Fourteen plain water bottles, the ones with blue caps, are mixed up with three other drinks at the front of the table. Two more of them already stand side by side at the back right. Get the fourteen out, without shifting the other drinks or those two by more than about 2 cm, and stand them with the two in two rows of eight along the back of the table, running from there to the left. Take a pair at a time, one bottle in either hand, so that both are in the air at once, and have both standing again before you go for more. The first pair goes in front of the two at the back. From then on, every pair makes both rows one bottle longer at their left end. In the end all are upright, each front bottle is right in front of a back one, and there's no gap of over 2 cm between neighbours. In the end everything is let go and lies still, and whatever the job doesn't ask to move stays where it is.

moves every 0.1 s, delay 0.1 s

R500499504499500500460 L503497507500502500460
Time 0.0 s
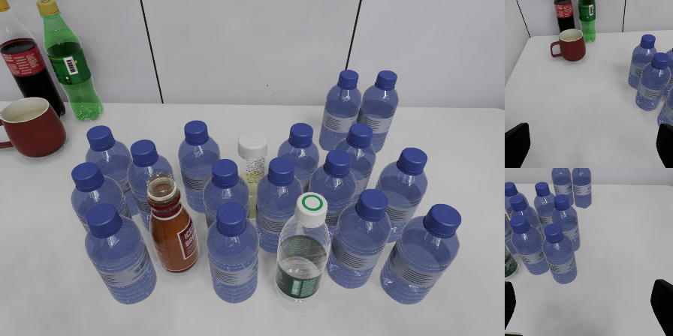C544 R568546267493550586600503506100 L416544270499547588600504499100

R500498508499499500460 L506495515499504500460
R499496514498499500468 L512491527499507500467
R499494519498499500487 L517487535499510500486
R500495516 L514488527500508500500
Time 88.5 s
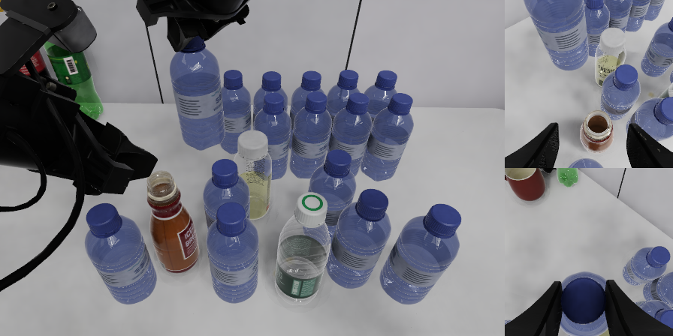C544 R480539346457576549575499567029 L469552312542572555579501439053

R503518525506503505490 L494517489494500504500
R506518525506504505490 L493517490494500504500
R502504518506502505490 L493516491494500504500
R505501519506503505490 L493517491494500504500
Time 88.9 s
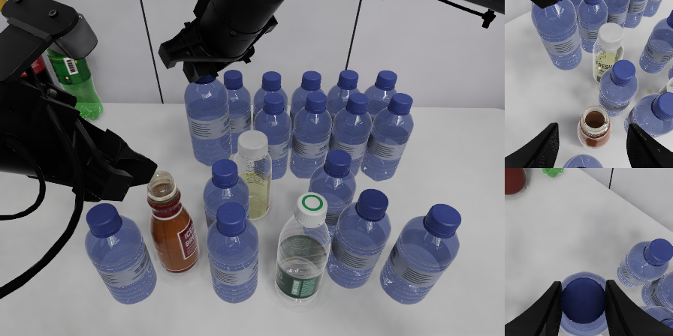C544 R483552352459576550577499564029 L469552311542573554579500439053

R510501521506504505490 L493517491495500504500
R512503523507504505490 L493517491494500504500
R514506524506505504490 L494515492495500504500
R512505521506504504490 L495513493496500503500
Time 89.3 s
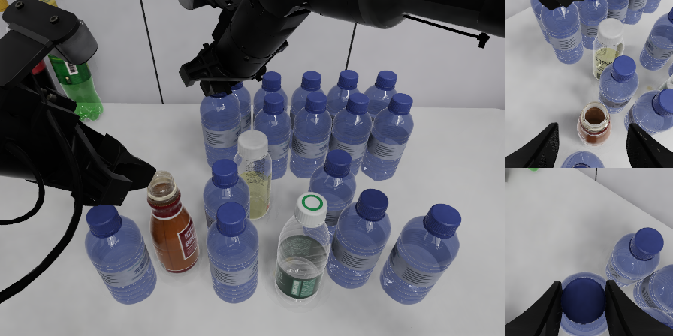C544 R487560357461576552580499560029 L469553310541574554579500439053

R508500518506503504490 L495512493496500503500
R504497513506502504490 L495511494496500503500
R500494510506501504490 L496509494497500502500
R498492507505500503490 L496508495497500502500
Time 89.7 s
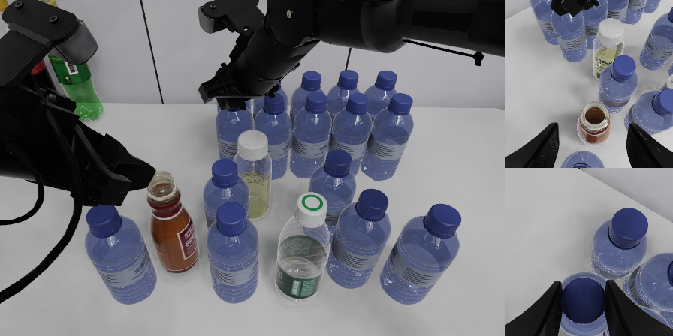C544 R492568360464576553582500557029 L469553310541574554579500439053

R498492507505500503490 L496508495497500502500
R498490506505500503490 L496509495497500502500
R498492505504500502490 L496508495497500502500
R499495503502500501490 L496507496497500502500
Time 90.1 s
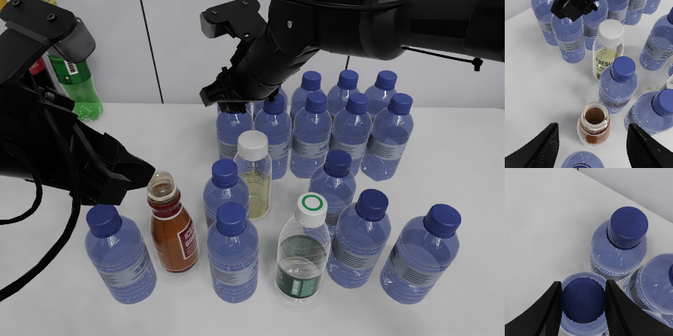C544 R491569361463575555582500557029 L469553310541573554579500439053

R499498502 L497507496498500502500
R499500501501499500490 L497506496
R499501501 L497506497
L497507497
L497507497
L497507497
L497507497
L497507497
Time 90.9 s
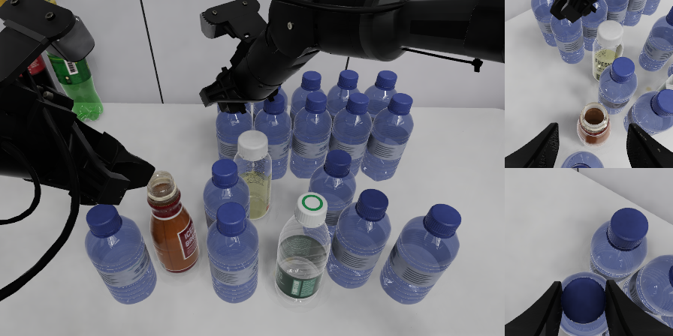C544 R491569361463575555582499557029 L469552310542573554579500439053

L497506497
L497506497
L497506497
L498505498
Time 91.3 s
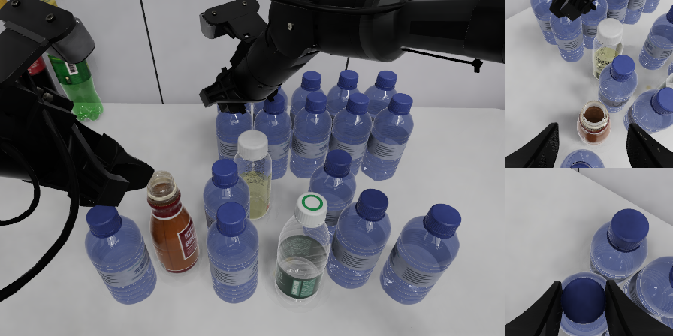C544 R491569361463575555582499557029 L469553310541574554579500439053

L498505498
L498505498
L498505498
L498505498
L498504498
L498504498
L499504499
L499503499
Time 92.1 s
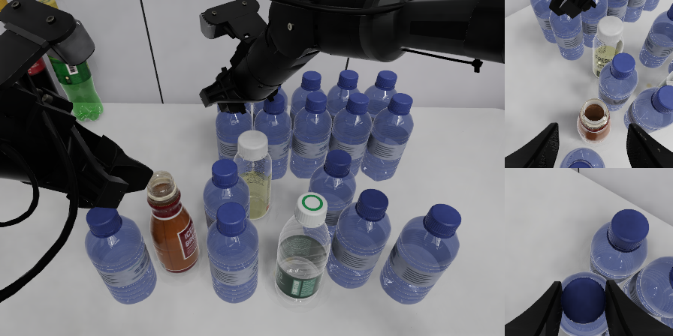C544 R491569361462575555582499557029 L468553309541574553579500439053

L499503499
L499503499
L499503499
L499503499
L499503499
L499502499
L499502499
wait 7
R500497500499500500525
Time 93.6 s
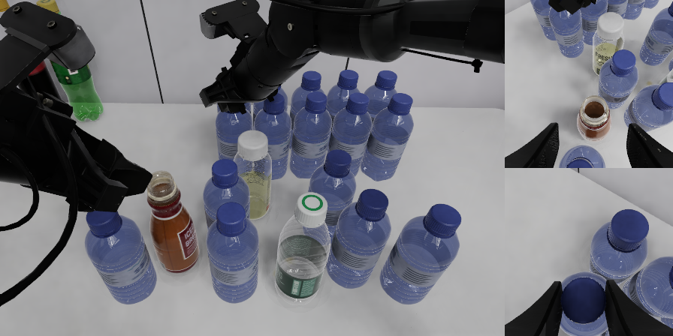C544 R491569361462574555582499557029 L468554309540575553579500439053

R500493499499500500525
R502485496499500500518 L507500504500501500500
R504477491 L514500507500502499500
R510469482 L524501512500504500500
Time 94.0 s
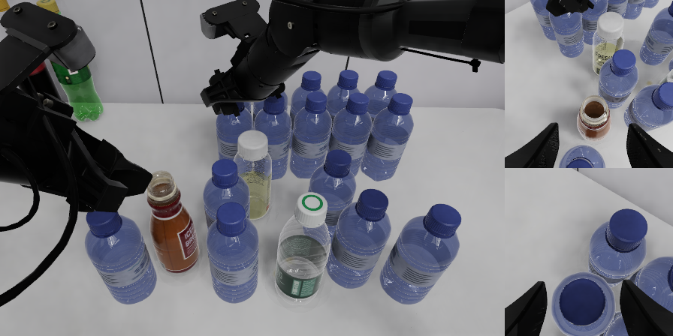C544 R492569361463575554582499558053 L468554309540575552579500439053

R516462475 L532501516500505500500
R514469479 L527499514501504499500
R518478475 L527498514502504498500
R523484471499502500500 L527497514502504498500
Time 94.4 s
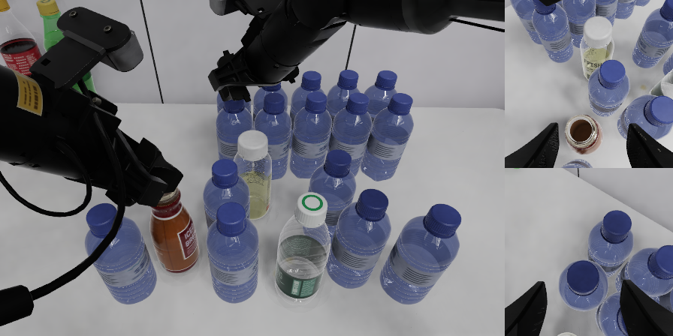C544 R496560356463575555582498558053 L475556312541577549577500436053

R528485466 L531497516501504499500
R529483467500503501500 L529500515501504499500
R530484468501503502500 L525503513501503499500
R531486468501503502500 L522505511501503499500
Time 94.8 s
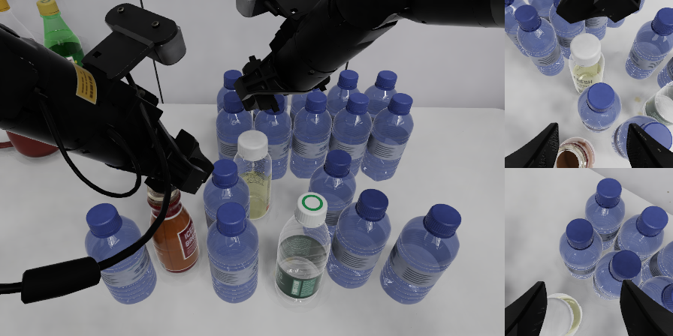C544 R505557345464576554583499556053 L483557316543577547574500433053

R521489477501503501500 L517502509
R521490477501503501500 L514502508
R524491474501503501500 L513504508501501499500
R528492471501503501500 L513506508
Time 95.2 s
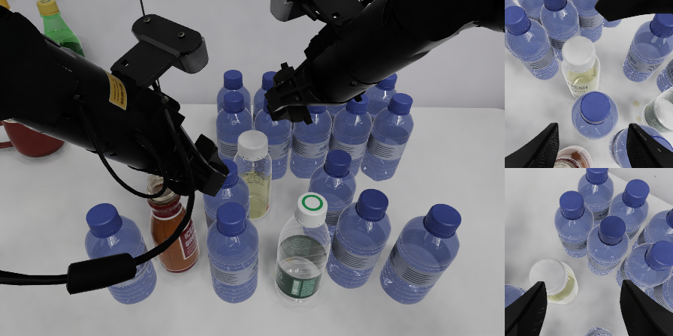C544 R513555337465576555584499554053 L486560318543578546573500432053

R528493472501504501500 L511502507
R525495475501503501500 L509497506502501498500
R522496478500503501500 L508494506503501497500
R514496486 L507493506503501497500
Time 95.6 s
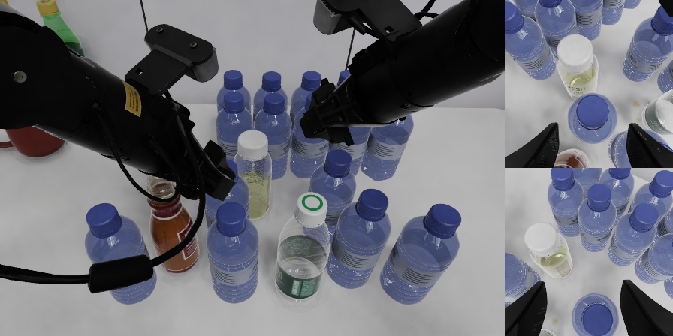C544 R522554329467576557586499552053 L487562318542579545573500432053

R510499489 L507492506503501497500
R509502491501502501500 L507491506503501497500
R509503491 L507490506503500497500
R507502492 L507490506503500497500
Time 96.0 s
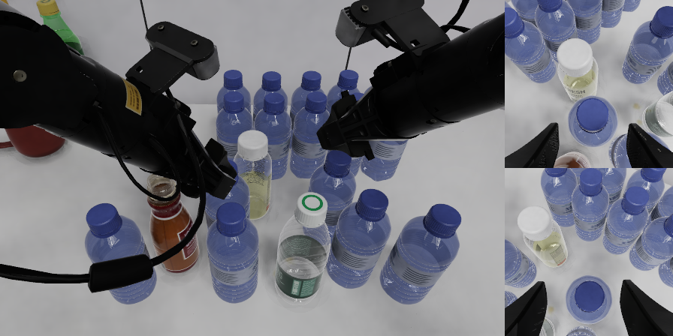C544 R525555325468576557586499550053 L488562319543578546572501431053

R504502496 L507490506503500496500
R502502498 L507490505503500496500
R500503500 L506489505503500497500
R500504500 L506489505503500497500
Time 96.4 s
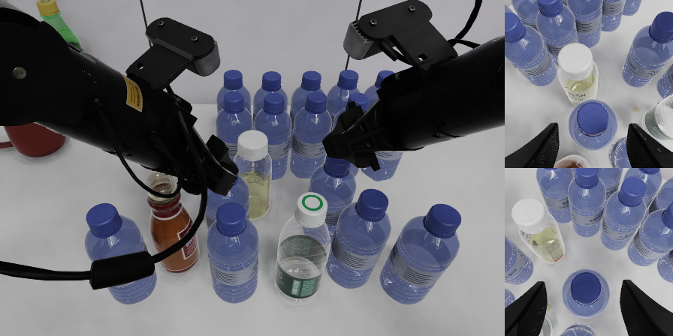C544 R527557325468575558587498549053 L488561319544577546573500431053

R499504500 L506489505503500497500
R499504499 L506490504503500497500
R499503499 L506490504503500497500
R499502498 L506490504503500497500
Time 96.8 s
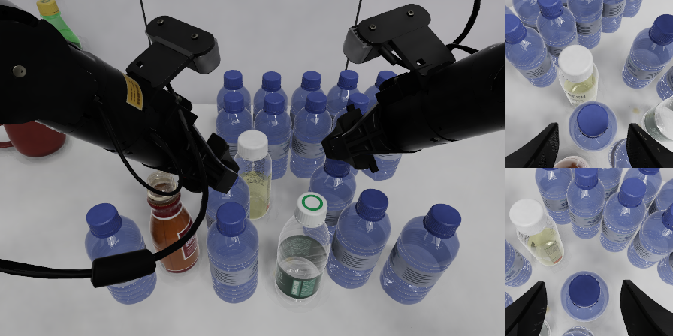C544 R527558325468574559587498549053 L488561319544577547573500431053

R500501498 L506490504503501497500
R500501498 L506490504503501497500
R500501498 L506490504503501497500
R499501498 L505490504503500497500
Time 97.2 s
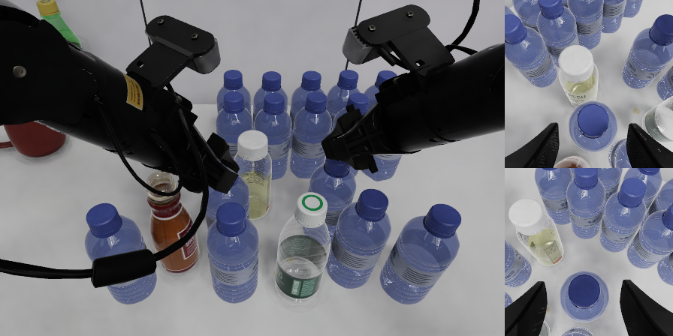C544 R527558325468574559587498549053 L488561319544577547573500431053

R499501498 L506490504503500497500
R499501498 L506490504503500497500
R500500498 L506490504503501497500
R499500498 L506490504503501497500
R499500498 L505490504503501497500
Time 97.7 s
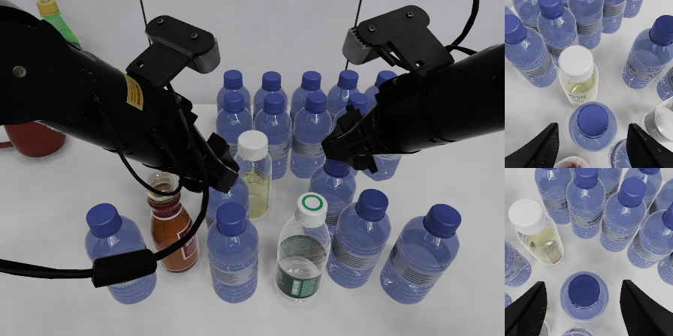C544 R527558325468574559587498549053 L489561319544577547573500432053

R500500498 L505490504503500497500
R499503499 L507498507503500497500
R498506500 L510505509503500496500
R498509501 L511514510503500497500
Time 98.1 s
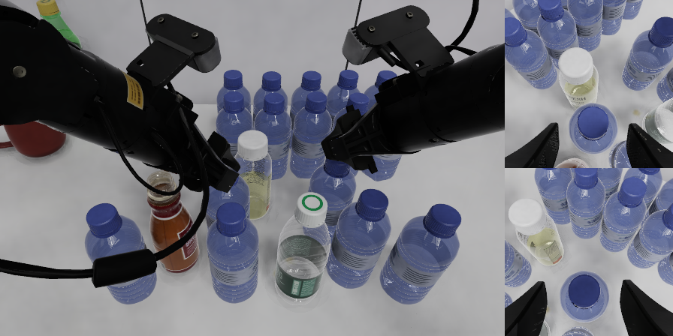C544 R527559325468574559587498549053 L489560320545576548573501431053

R497510502 L510523509
R498507501 L507519507
R498509501499501501500 L506517505
R498510501 L505516504500500499500
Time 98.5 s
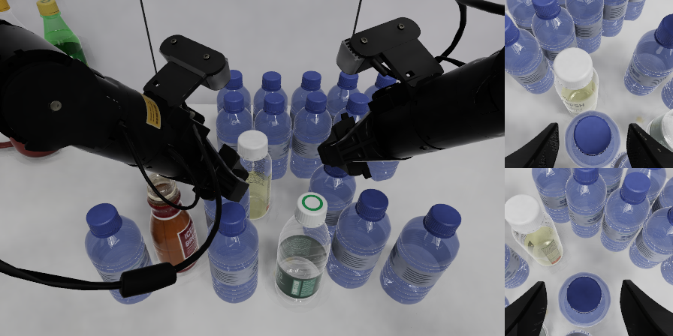C544 R526562326468574559587498549053 L491566322545575549573500431053

R498509501 L504513503
R498509501 L504507503
R498509501 L504501504
R499507500 L504499504
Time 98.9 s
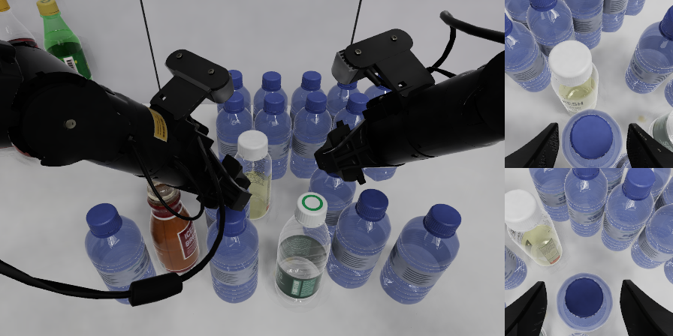C544 R526565327468575559587499549053 L492569322545575548573500431053

R499507499 L504496505502500498500
R499507500 L505493506503500497500
R499506500 L505492506503500497500
R499506500 L505490506503500497500
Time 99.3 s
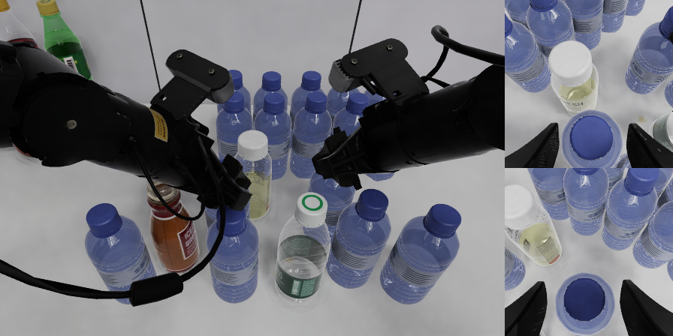C544 R525567327468574559587499549053 L492569322545575548573500431053

R499506499 L505489506503500497500
R499505499 L505489506503500497500
R500503499 L505489506503500497500
L505490506503500497500
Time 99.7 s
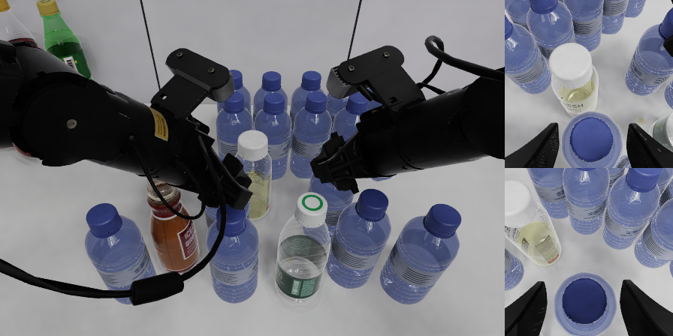C544 R525569328468574559587499549053 L492569323546575549573500431053

L505490506503500497500
L504492505503500497500
L503493504502500498500
L503494503
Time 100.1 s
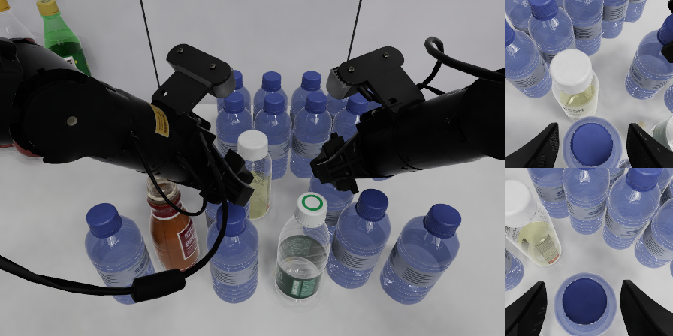C544 R525569328468574558587499549053 L493568323546573550573501431053

L503494503
L503494503
L502494503
L502495503
L502495503
L502495503
L502495503
L502495503
L502495503
L502496502
L501498501
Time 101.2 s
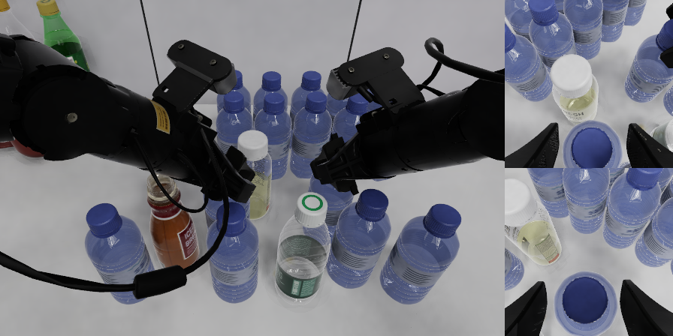C544 R525569328468575558587499549053 L493567324547573550572501431053

hold
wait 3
R500500500500500500460 L501499501500499499460
R500500500500500500460 L500499500500500499460
R500500500500500500471 L500499500500500500471
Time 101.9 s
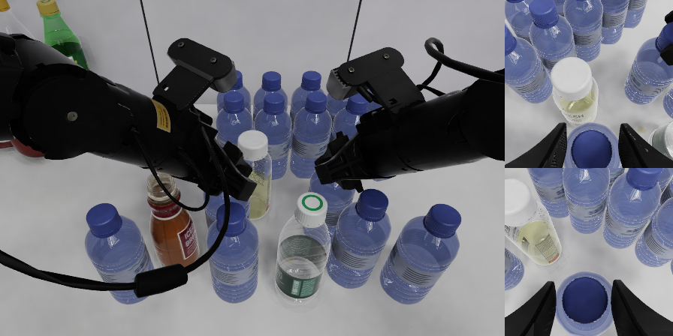C544 R525569328468575558587499549034 L493567324547572550573500431035

R500500500500500500482 L500500500500500500482
R500500499500500500482 L500500500500500500482
R500500500500500500482 L500500500500500500482
R499500500
hold
R498494502501500500490 L501495501501500499490
R498489504503500501490 L502490503502500498490
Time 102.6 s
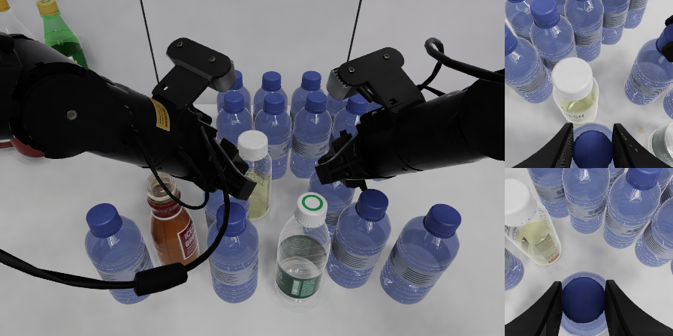C544 R525569328468575558587500549029 L493567324548572550573500431029

R496477506504500502490 L500480504502499498490
R495465507504500502490 L498470506502498498490
R492451510505499502490 L488460514502495498490
R489440513507498503490 L479453522503492498490
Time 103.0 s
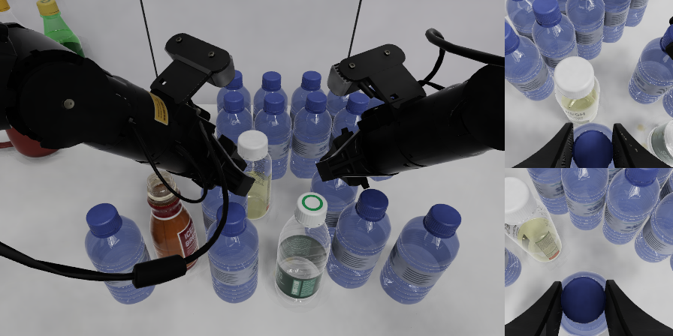C544 R526567327469577556588500548029 L492565324546573550573500432029

R488444513508498503490 L472460530504490498490
R489454510507498503490 L471470534504489498490
R490463507506498502490 L473478533503490498490
R492468506506498502490 L476482536503490498490
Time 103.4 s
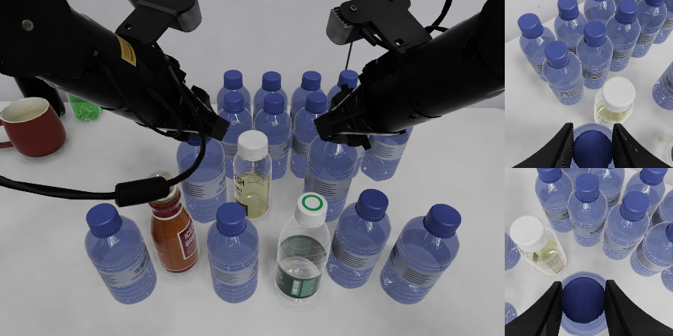C544 R524556329468576557587500549029 L483556333541573555581500441029

R492469506507499503490 L480485540503491499490
R493469507508499503490 L482487542503491499490
R493471507508499503490 L488488532503494499490
R494470507509499504490 L490488533503494499490
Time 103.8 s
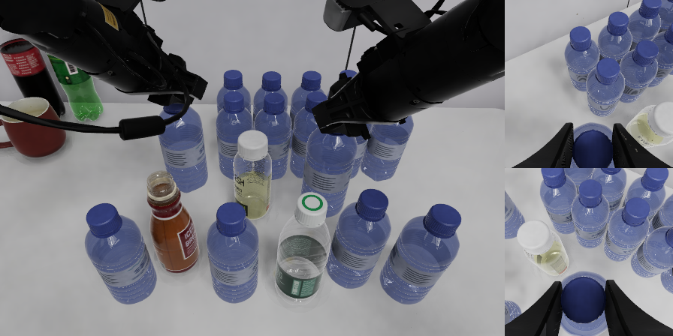C544 R523554330468577556587500549029 L475554345534572560587500450029

R494470507509499504490 L491488537503494499490
R494470508509499504490 L490488543503493499490
R494471508509499504490 L492488535503495499490
R494471507509499504490 L492489536503495499490
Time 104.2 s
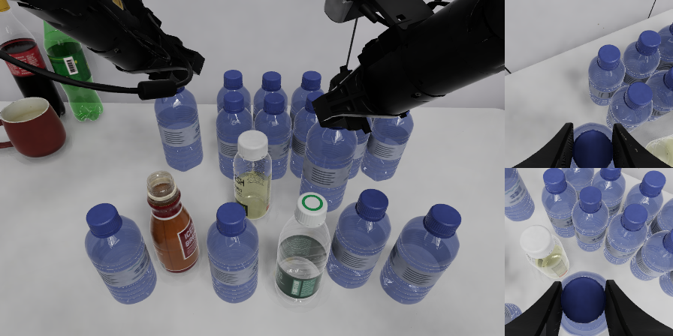C544 R523552330468576557587500549029 L472553356530572562590500456029

R494470507509499504490 L493489539503495499490
R494469507509499504490 L495490540503496499490
R494469508509499504490 L501494540503497499490
R494468508509499504490 L507498540503498499490
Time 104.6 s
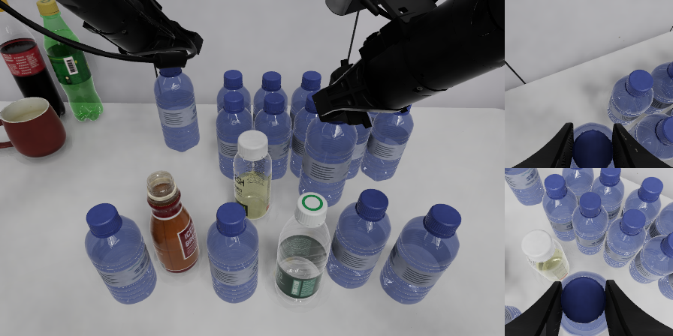C544 R522550330467575558587500549029 L470554368527572563592500461029

R494472506508499504490 L515506533503500499490
R495476505508499503490 L520509524503502499490
R495478505507499503490 L519507516503502499490
R495481505506499502490 L517505509503502499490
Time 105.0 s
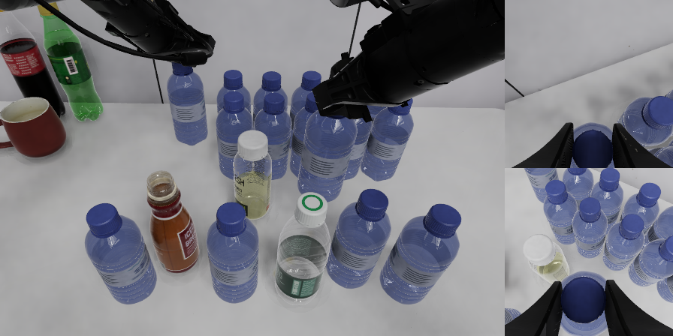C544 R522549331467574559587500549029 L473561378526573563592500462029

R495483504506499502490 L514502506504502499490
R496485504505499502490 L510499505504501499490
R496485504505499502490 L508497505505501498490
R496485504505499502490 L506494504504501499490
